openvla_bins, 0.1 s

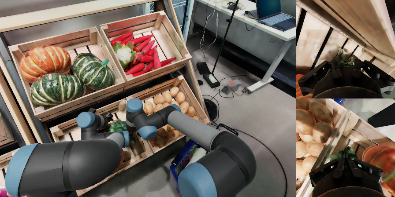R -94 216 1047, -11 65 76, -49 62 -61, 1. L -237 155 1092, 17 20 96, 50 -86 10, 49. Camera 1459, 0 -69 -73

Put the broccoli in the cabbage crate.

128 128 129 128 128 128 0 128 128 129 128 128 128 147
